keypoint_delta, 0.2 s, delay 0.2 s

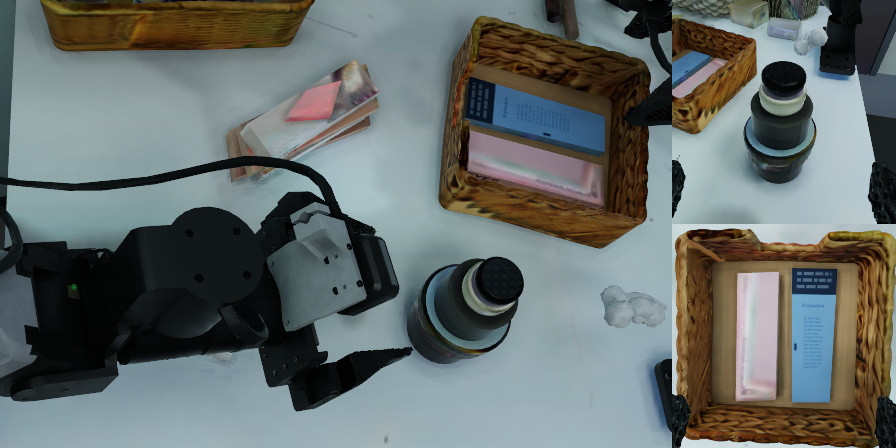R 410 568 427, -36 93 5, 15 0 99, 93. L 168 580 206, 92 29 26, 27 0 -96, 93. Camera 733, 21 89 40, 97 -23 0

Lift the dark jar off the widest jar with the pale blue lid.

R500500500499500495501500504 L532519506501500496499500504
